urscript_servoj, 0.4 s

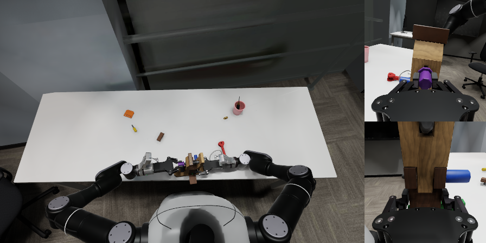R joints 59 45 -115 -78 71 -51 47, 304 -32 74, -7 100 0, 100 7 -2, 48. L joints -58 67 104 -105 -70 -30 -41, 300 49 162, 8 -100 1, -98 -8 16, 17. Camera 59 29 1159, 43 0 -90, -5 -100 -2
servoj([1.0329, 0.7838, -2.0117, -1.3574, 1.2392, -0.8873, 0.8149]) # right
rq_move(70) # right
servoj([-1.0192, 1.1657, 1.8146, -1.8248, -1.2175, -0.5263, -0.7131]) # left
rq_move(188) # left

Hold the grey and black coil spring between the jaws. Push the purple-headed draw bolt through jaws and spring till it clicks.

rq_move(236) # right
servoj([-1.0198, 1.1521, 1.8147, -1.8264, -1.2130, -0.5216, -0.6985]) # left
rq_move(255) # left
